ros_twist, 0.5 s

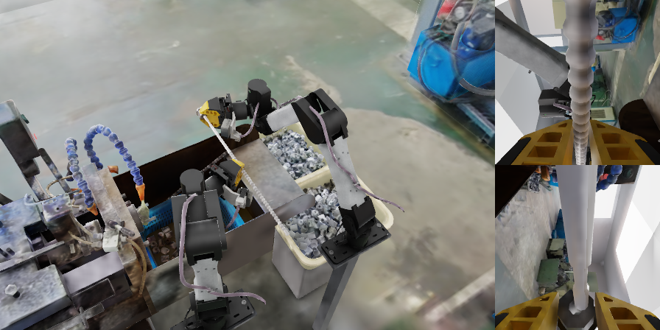R 520 -16 198, 35 94 1, -2 0 100, 26. L 283 -10 197, 27 -96 -3, 2 4 -100, 10. Camera -367 354 1105, 55 -33 -77, -51 -86 1

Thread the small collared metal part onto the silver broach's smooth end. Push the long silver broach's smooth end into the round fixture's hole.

right_twist: {linear: {x: -0.001, y: 0.000, z: 0.001}, angular: {x: 0.00, y: -0.01, z: 0.00}}
right_gripper: {position: 0.000}
left_twist: {linear: {x: 0.000, y: 0.000, z: 0.000}, angular: {x: 0.00, y: 0.00, z: 0.00}}
left_gripper: {position: 0.000}
